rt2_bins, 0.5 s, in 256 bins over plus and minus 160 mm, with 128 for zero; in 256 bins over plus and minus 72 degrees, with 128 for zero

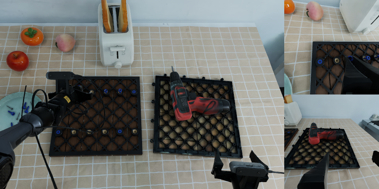R 168 -331 136, 91 -15 -38, -14 -99 6, 100. L 441 156 85, 71 -22 -67, -14 -98 17, 11. Camera -3 13 863, 47 -9 -88, -7 -100 7

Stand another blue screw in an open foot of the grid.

0 128 128 128 128 128 128 0 131 112 112 136 118 114 237
